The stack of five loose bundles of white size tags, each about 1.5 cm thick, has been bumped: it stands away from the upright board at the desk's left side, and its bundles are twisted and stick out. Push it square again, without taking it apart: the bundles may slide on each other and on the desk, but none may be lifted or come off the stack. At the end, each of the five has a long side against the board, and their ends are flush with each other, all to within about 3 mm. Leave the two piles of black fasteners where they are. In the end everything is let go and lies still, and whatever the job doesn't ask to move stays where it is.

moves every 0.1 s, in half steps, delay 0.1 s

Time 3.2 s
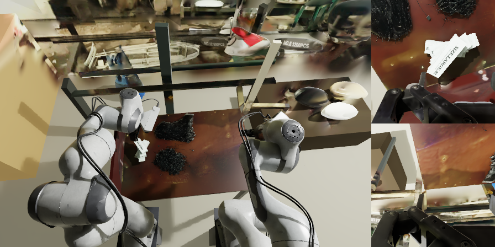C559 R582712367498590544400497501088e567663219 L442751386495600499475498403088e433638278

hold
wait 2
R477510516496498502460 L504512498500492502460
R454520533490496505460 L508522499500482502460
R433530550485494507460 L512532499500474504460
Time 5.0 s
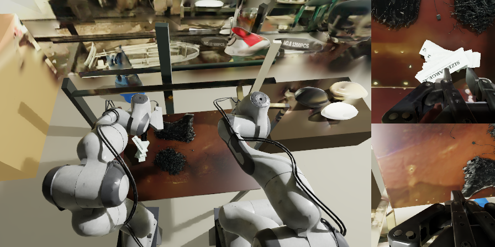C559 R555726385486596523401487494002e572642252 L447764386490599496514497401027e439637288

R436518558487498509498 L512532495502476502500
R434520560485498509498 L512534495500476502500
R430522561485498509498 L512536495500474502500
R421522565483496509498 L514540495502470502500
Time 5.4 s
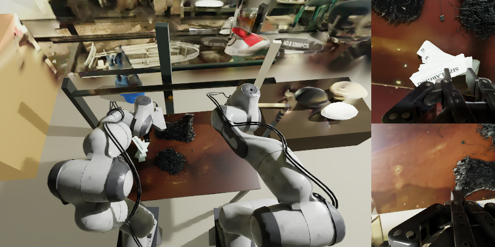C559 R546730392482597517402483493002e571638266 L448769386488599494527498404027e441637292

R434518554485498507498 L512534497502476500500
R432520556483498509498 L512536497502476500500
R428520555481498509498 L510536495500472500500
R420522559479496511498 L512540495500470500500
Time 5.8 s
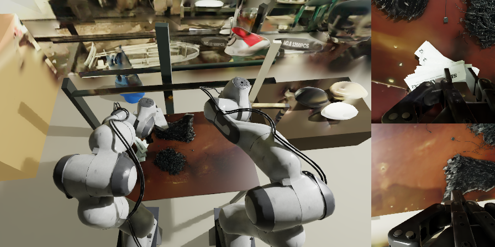C559 R537734399479597511402480492002e569637279 L450773386487599493539499408027e443638296

R434516550481496509498 L512532495500476500500
R432518552481496509498 L512536497500476500500
R428520553481496509498 L514540497500474498500
R420522559479494511498 L514544499500472498500
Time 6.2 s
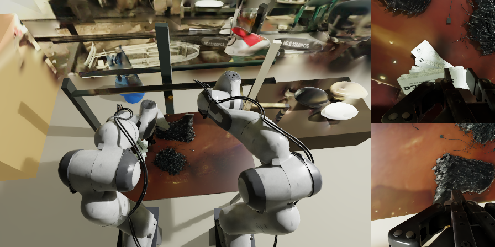C559 R528738406475597503403476491002e566638292 L450778386486599492550500413027e445639300

R433516550483494509498 L512538499500478498500
R432518552481494509498 L510550499500484496500
R430520555481494509498 L510560499500490494500
R422520559479494511498 L508574497502492494500
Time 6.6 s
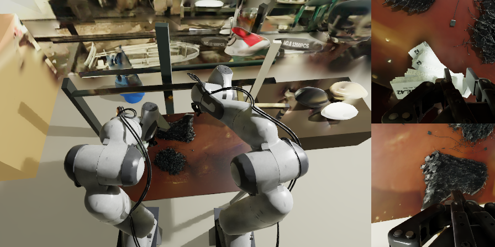C559 R519742412472596495405472491002e563641304 L451783386486599491557501418027e447640304

R434516550483494509498 L506564494500494494500
R432518554483494509498 L503568490500494494500
R428520555481494509498 L501570490501494492500
R422520559481494509498 L499572490503496492500
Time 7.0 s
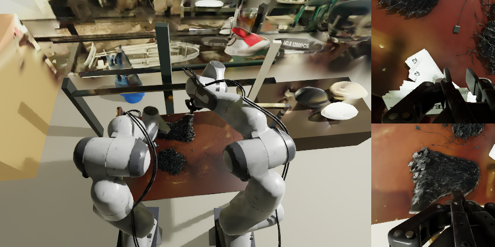C559 R510746419469594488406468490002e559646316 L451792386486599492559502419027e451643311

R432516552483496509498 L497562488501498492500
R439514548483498507498 L495548486500498494500
R447510543485498507498 L495532488500500494500
R451506539486498505498 L497520490500500494500
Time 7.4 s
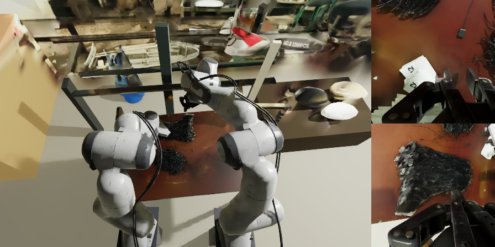C559 R502750425466592481407464490002e556653327 L450801386487599492560502420027e453646318

R456502533488500505498 L499512490501500492500
R460500529490500505498 L499510490501500492500
R466498524490500503498 L499510488499498492500
R471498520492500503498 L499510488499498492500
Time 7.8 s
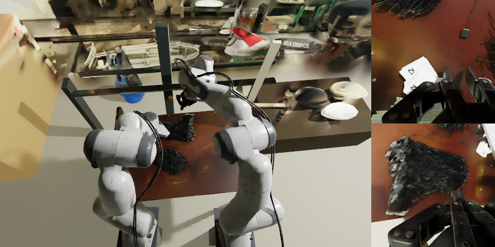C559 R497753429465591477408462490002e554659334 L449802386487599493560502420027e454647319

R473496518492500503498 L501510488498500494500
R473496516492502503498 L501510488500500494500
R473496516492502503498 L501510490500500494500
R477494512492502503498 L501510490500500494500
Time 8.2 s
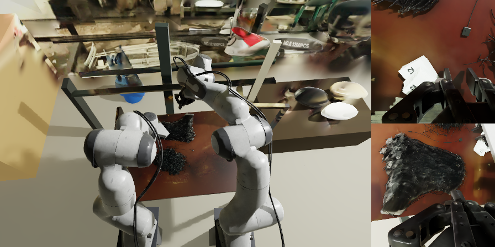C559 R495754431464590475409461490002e553662337 L449803386487599492561502420027e454647320

R481492509494502502498 L501508488500500494500
R486490505 L501506488500500494500
R488490503 L501504488500500494500
R490488501 L501504488500500494500
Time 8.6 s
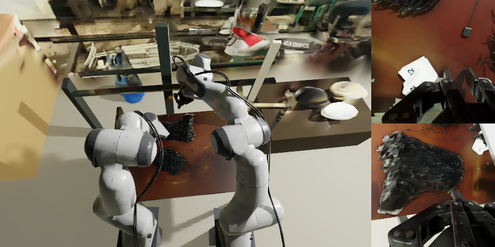C559 R493754432464589474409460490002e553664339 L449804386487599493560502420027e454647320

R490488499 L501504488
R492492501 L503502492
R494496502 L502498494
L504496498
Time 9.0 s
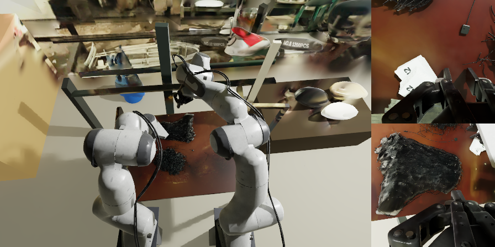C559 R492753432463589473409460492002e552665339 L449805384489599493561500420027e453647321

L504496500
L502494500
L502494500
L500494500
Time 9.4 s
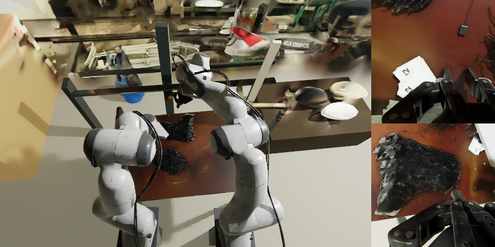C559 R492753433463589472409460492002e552666340 L449805384490599493560500420027e453647320

L500496500
hold
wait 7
R488504493494504500498 L492498499
R479510491488510499498 L484498499
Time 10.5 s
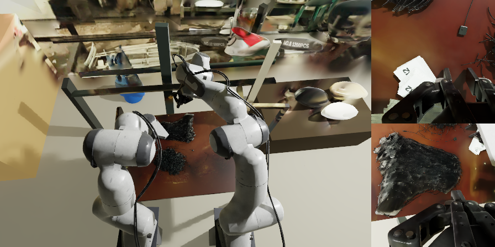C559 R492753433463589472409460492002e552666340 L449804384490599493560500420027e453647320

R469516490484516499498 L478498497
R462522491482520497498 L474498496
R460526495480520497498 L472498494
R460528495478520497498 L472498494
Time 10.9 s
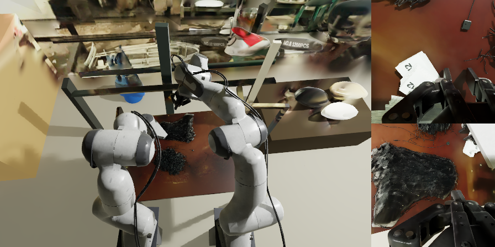C559 R488754430461587468408460502002e551667340 L447804384490599493561500421027e452647320

R460526497480520497498 L470498492
R462526499480520499498 L468498492
R472520502486516499498 L474500492
R476518502486514499498 L474502492
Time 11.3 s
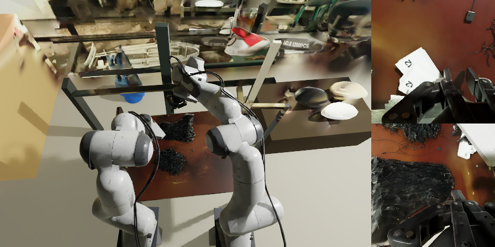C559 R482758428459584463409462515002e549671343 L444803383490599493561500421027e451646319

R478514503486514499498 L474502494
R476514502486514499498 L474504494
R482512505490510499498 L476504496
R482512505492508499498 L478504497
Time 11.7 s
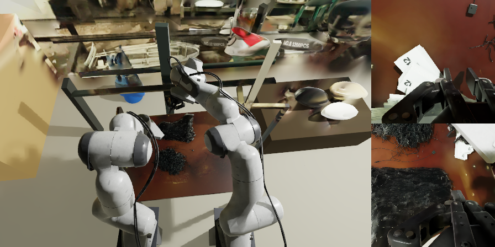C559 R479759427457582461410464523002e548673344 L443803382491599492561500421027e450646318

R482512503492508499498 L476504496
R480512501490510499498 L476506496
R480512501490510499498 L474506496
R482512503492508499498 L476506496
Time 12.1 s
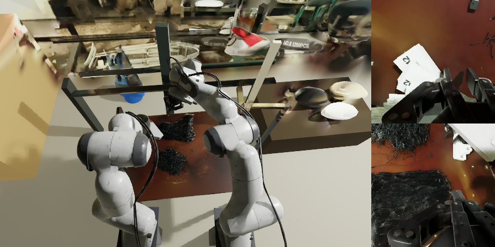C559 R477760426456580459410466528002e547675345 L442803382491599492561500421027e450646318

R488508503494506500498 L478506497
R492506505 L480506497
R494504506 L484506499
R496504506 L484506499
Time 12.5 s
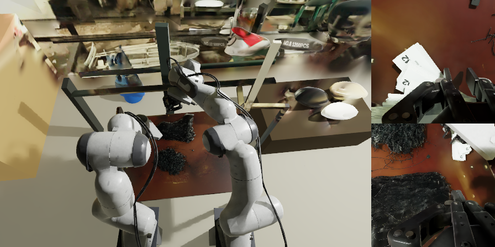C559 R476761426456580459411467531002e547676346 L441803382491599492561499421027e449646318

R496504506 L486506499
R496504504 L486506499
R496502504 L490506499
L494506502
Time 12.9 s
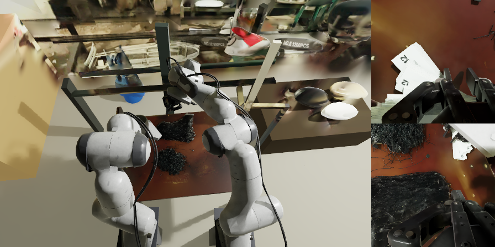C559 R475762427456580459411467532002e547677346 L439803381491599493561500421027e449646318

L498504502
L500504504
R504498500 L500504504
R504498500 L500504504
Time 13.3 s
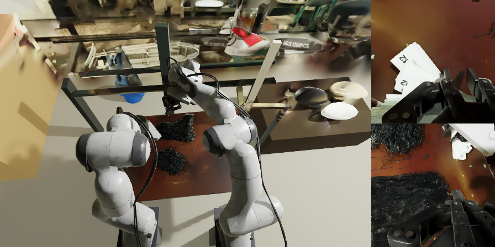C559 R475762427455579458411467532002e547677347 L439803381490599493560500420027e449646318

L500504504
L500504504
L500504504
L500504504
L500504504
L500504504
R492506495496504500498 L513504513
R484510493492508497498 L527506522
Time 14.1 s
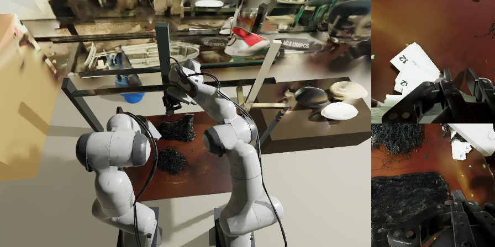C559 R475761427455579458411467533002e547677347 L439803381490599493560500420027e449646318

R476514492488514497498 L528508524
R468518492484516499498 L527510520
R466518494484516499498 L521506513
R464518496484516499498 L517500509
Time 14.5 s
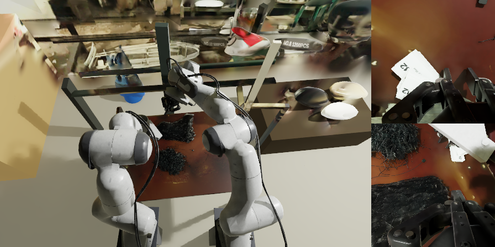C559 R472763425453577456413470539002e547679347 L439805383489599493560500420027e450647320

R464518496484516499498 L508494507
R500500500500500500498 L500500500500500500500
R500500500500500500498
R504496502
